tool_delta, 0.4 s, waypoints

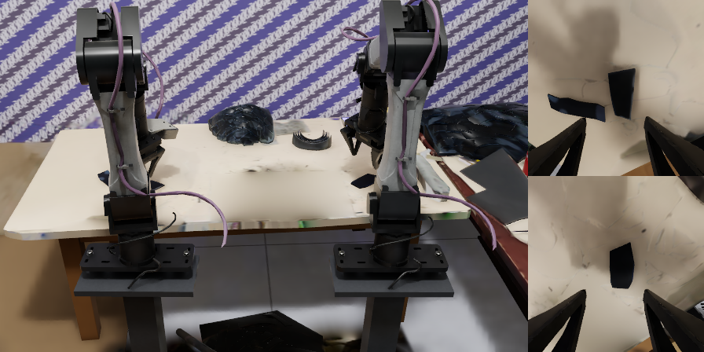R 234 609 1115, -1 99 16, 66 12 -74, 61. L -275 609 1071, -4 98 19, 74 16 -66, 61. Camera 677, 0 51 86, 100 0 0

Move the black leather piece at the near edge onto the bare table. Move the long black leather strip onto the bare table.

R496506545488489500501 L500507545484488500499
